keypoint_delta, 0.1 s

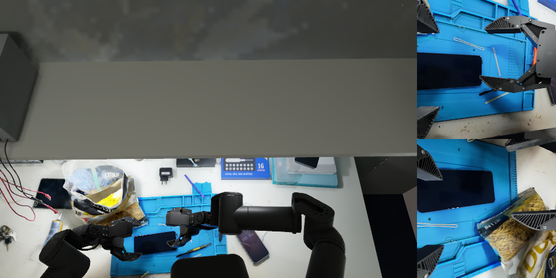R -161 1244 250, -65 76 1, -1 -1 100, 93. L -250 1200 198, 57 82 7, 12 -1 -99, 99. Camera 1296, -1 89 45, 100 1 0

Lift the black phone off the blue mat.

R496503486509501485496502494 L500500500501500496500499505
